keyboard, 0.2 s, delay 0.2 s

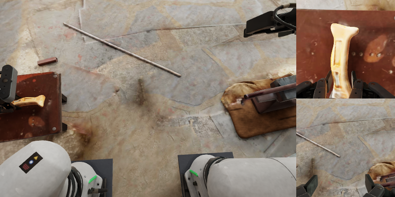R 300 310 301, -3 88 48, 100 1 5, 89. L -504 623 214, 1 100 0, 20 -1 -98, 41. Camera 861, 3 93 36, 100 -3 0

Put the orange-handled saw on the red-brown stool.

L> a1 f9 s4 x40
